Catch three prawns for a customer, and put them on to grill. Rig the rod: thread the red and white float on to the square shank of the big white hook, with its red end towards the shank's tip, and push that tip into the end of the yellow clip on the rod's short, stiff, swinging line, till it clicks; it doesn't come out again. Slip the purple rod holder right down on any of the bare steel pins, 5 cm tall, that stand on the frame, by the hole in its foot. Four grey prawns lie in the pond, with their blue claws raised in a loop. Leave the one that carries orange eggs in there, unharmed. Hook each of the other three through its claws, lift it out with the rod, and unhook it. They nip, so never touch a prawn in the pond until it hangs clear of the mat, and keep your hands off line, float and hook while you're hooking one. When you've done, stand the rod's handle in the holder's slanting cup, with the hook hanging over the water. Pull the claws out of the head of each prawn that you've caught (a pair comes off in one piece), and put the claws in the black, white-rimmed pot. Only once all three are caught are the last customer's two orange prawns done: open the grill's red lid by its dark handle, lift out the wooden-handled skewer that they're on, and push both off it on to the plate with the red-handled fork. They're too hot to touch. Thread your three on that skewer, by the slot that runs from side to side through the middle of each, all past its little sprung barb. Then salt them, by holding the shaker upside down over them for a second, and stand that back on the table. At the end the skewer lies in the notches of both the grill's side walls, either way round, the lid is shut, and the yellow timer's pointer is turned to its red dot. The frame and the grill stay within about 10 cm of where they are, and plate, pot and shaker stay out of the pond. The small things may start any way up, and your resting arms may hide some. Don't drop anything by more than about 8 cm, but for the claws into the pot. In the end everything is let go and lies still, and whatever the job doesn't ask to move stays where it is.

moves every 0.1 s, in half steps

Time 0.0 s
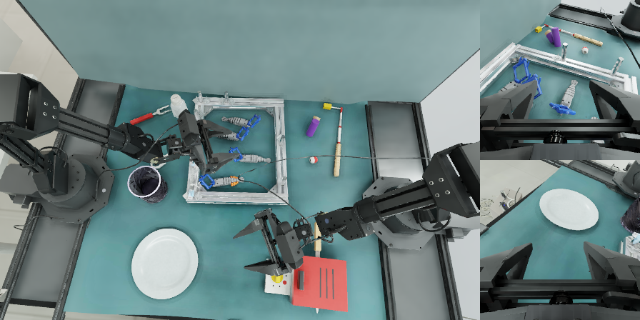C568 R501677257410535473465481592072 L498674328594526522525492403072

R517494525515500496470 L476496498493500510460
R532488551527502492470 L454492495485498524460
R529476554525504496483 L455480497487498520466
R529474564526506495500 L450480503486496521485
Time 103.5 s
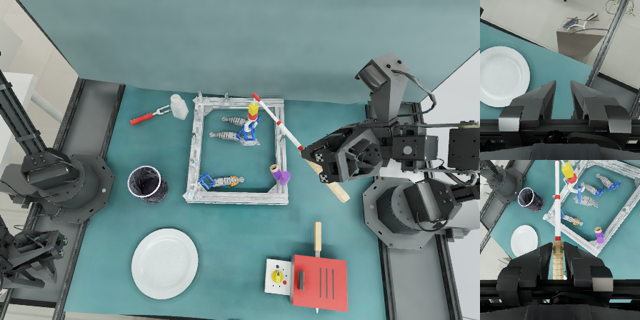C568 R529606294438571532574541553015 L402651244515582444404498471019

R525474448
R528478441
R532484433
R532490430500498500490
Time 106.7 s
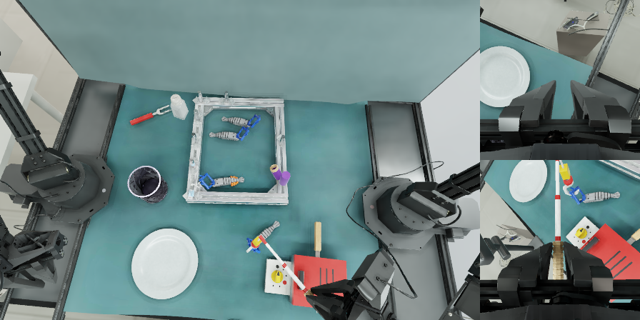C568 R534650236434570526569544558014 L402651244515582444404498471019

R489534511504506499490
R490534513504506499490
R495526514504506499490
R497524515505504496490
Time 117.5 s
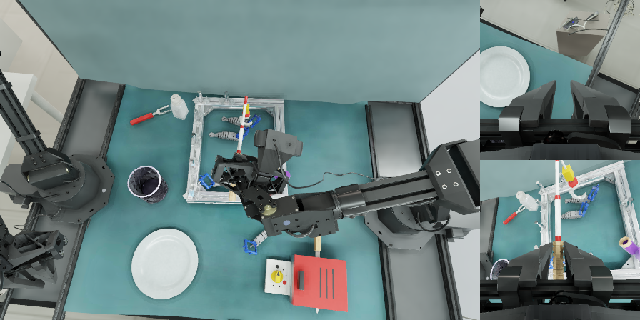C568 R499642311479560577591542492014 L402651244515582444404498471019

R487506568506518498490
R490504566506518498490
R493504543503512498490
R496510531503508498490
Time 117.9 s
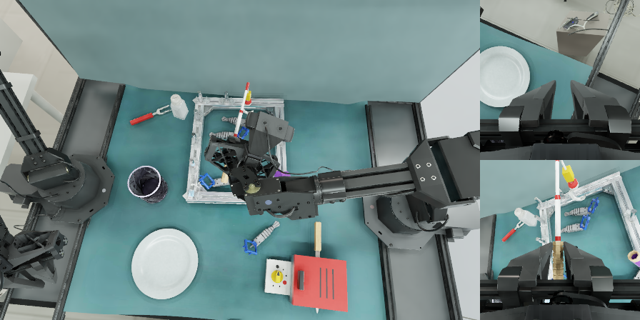C568 R497642321486559580590542485014 L402651244515582444404498471019

R494516525503508498490
R495518526503508498490
R497514525502508499490
R499512521502506499490
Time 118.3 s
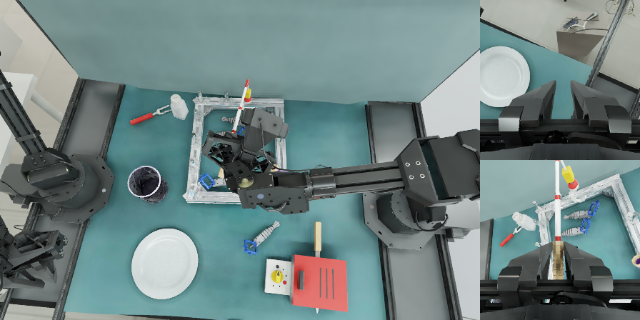C568 R496644324489558580589541483014 L402651244515582444404498471019

R499514521502506499490
R497514520503506500490
R496512521503506500490
R498510517
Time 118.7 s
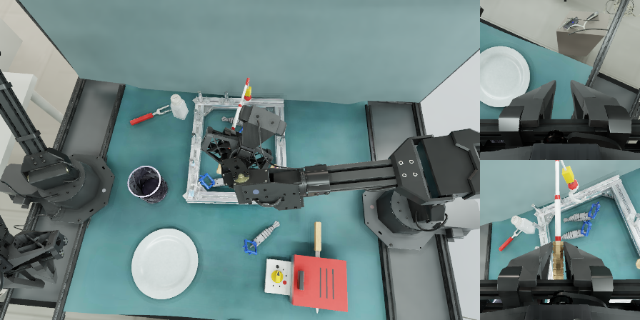C568 R496645327491558581589541481014 L402651244515582444404498471019

R500508510
R502506506
R501506504
R501506504
R501504504
R501506504
R501506504
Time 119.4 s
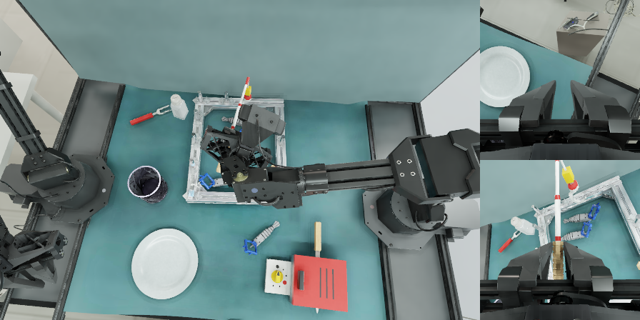C568 R495646328491558581589541480014 L402651244515582444404498471019

R501504504
R502502503
R501502502
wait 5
R504526502
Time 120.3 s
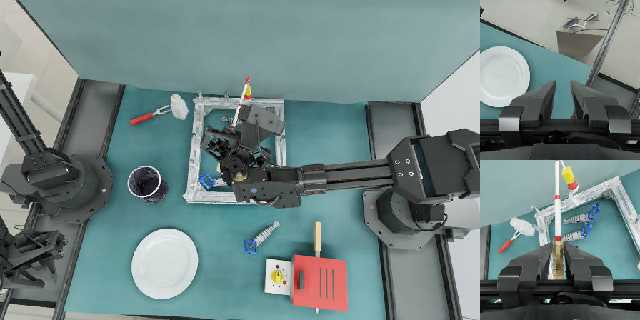C568 R495646328492557581589542480014 L402651244515582444404498471019

R505546504
R505552504
R507548502
R507544502
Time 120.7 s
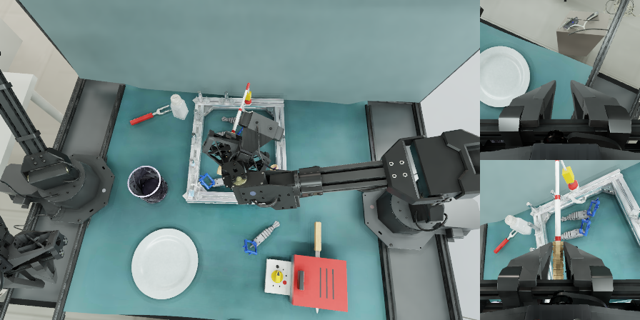C568 R496653329491557582588542480014 L402651244515582444404498471019

R506540501
R507530500
R506524501
R506524501
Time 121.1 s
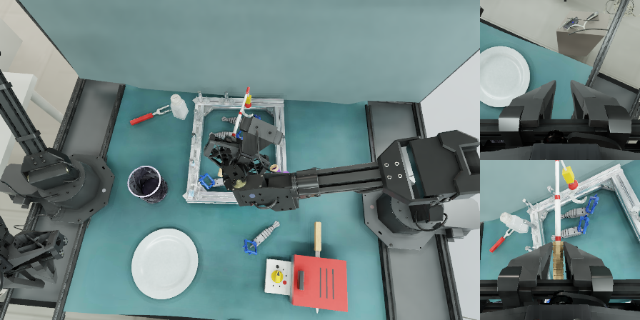C568 R496657329491557582588542480014 L402651244515582444404498471019

R506524501
R506526501
R506524501
R506522501
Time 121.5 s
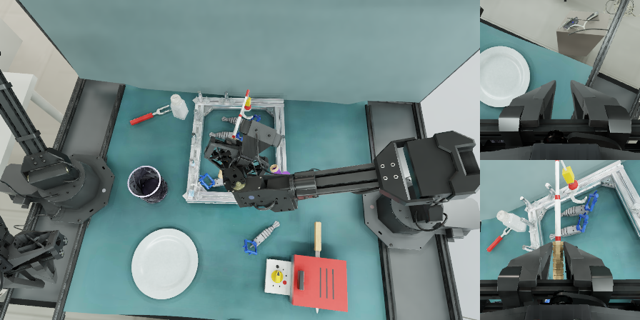C568 R496660329491557582588542480014 L402651244515582444404498471019

R506516501
R507512500
R506508498
R506508498
R506508501
R506506501
R506506501
R506506501
R506506501
R506506501
R506508501
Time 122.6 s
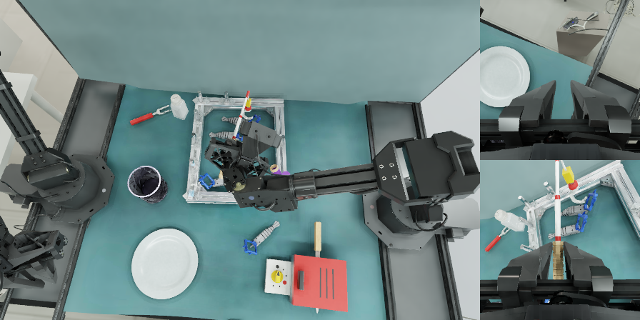C568 R496661329491557582589542480014 L402651244515582444404498471019

R504506499
R503504500
R503502500
hold
R504506499
R503502500
R504504499
R504504499
R504504499
R503502500
R503502500
R503502500
R503504500
R502504499
hold
R503504500
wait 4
R506504498
R514510499
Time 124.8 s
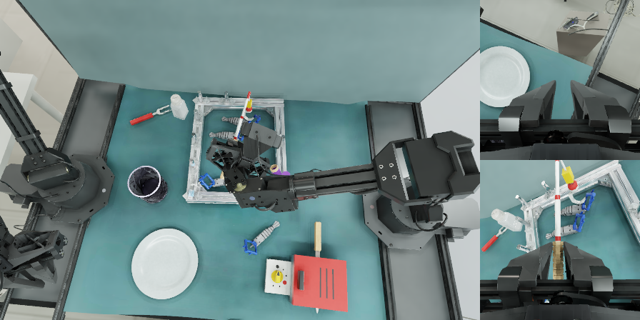C568 R497663329492558581589541480014 L402651244515582444404498471019

R518508497
R515502493
R518494494
R520486490
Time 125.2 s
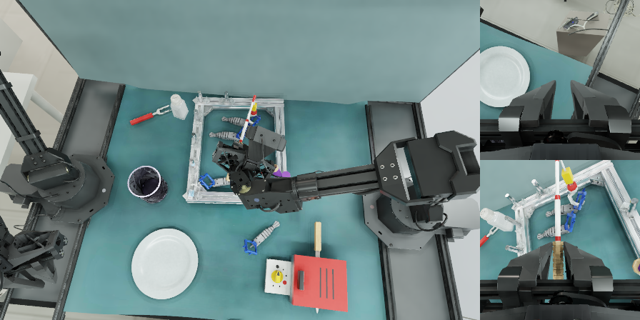C568 R501667329494558581590539479014 L402651244515582444404498471019

R523482487
R519482485
R510482487
R500484487
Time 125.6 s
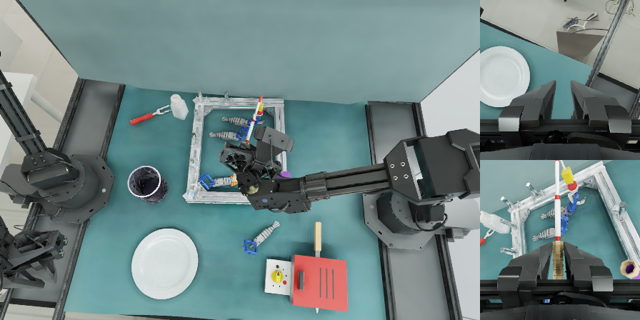C568 R505666328494558581589539479014 L402651244515582444404498471019

R500468490
R501452489
R496436491
R488426491
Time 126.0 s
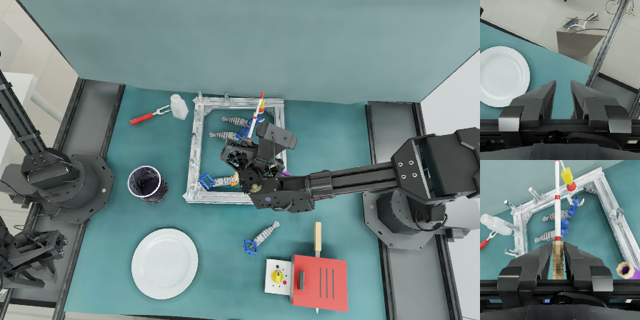C568 R506661328494558582590539479014 L402651244515582444404498471019

R475416494
R469410499500500507490
R463406501500500507490
R460404503500500507490
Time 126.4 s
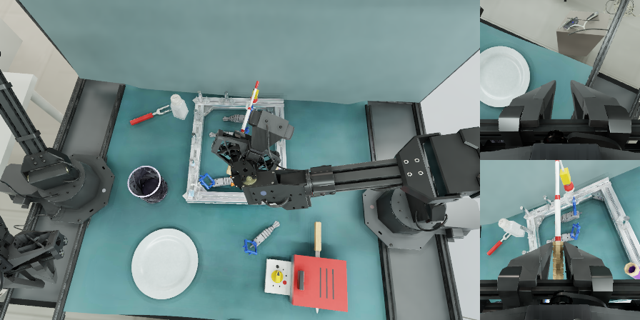C568 R501648328493557582590540479014 L402651244515582444404498471019

R461406505
R464412510
R472412509
R475410507
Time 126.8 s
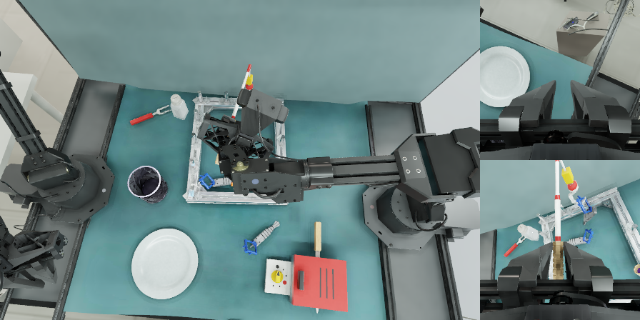C568 R495634329493557582589540479014 L402651244515582444404498471019

R481408505
R485410504
R487408503
R486408505
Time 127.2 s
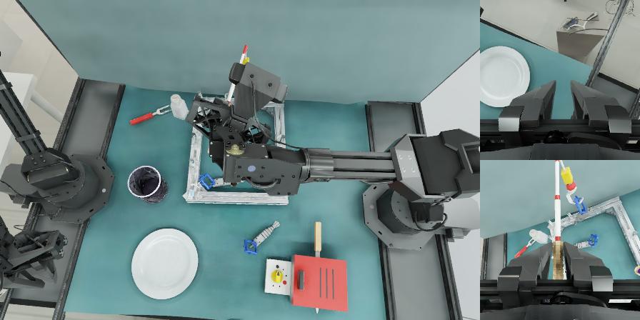C568 R493619330493558581589540479014 L402651244515582444404498471019

R492438503
R494466502
R496484501
R497488502
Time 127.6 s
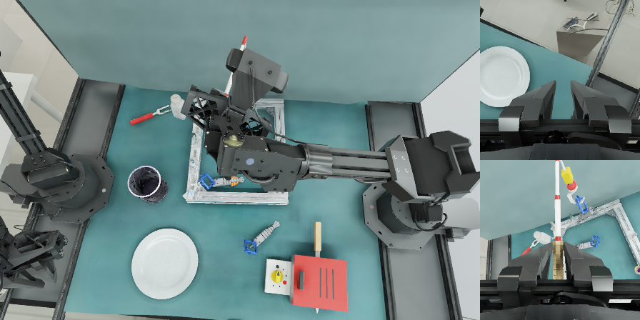C568 R492615330494558581589540478014 L402651244515582444404498471019

R497488502
R497486502
R497488500
R498488501
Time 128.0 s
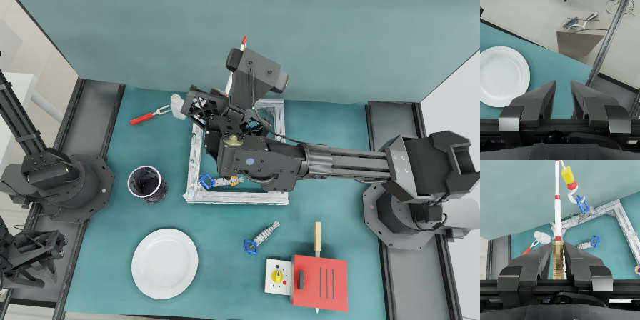C568 R492615330494558581589540478014 L402651244515582444404498471019

R497488500
R498490501
R498488501
R498488501
R498488501
